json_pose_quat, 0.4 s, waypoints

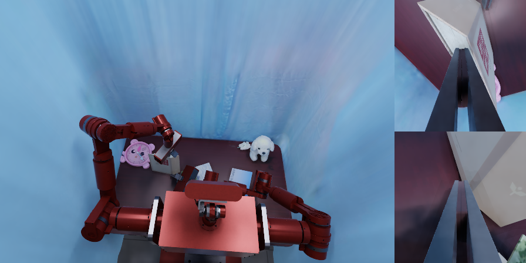R 324 202 25, 42 67 -61, 90 -38 20, 0. L 377 220 192, 18 13 -98, -86 51 -9, 0. Camera -140 38 1222, 55 3 -83, 7 -100 1
{"right": {"position": [0.324, 0.202, 0.025], "rotation": [0.161, -0.722, -0.534, -0.409], "gripper": 0.000}, "left": {"position": [0.377, 0.220, 0.192], "rotation": [0.109, -0.496, 0.861, 0.011], "gripper": 0.000}}

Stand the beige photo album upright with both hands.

{"right": {"position": [0.321, 0.203, 0.024], "rotation": [0.159, -0.723, -0.535, -0.407]}, "left": {"position": [0.356, 0.229, 0.192], "rotation": [0.124, -0.549, 0.827, -0.011]}}
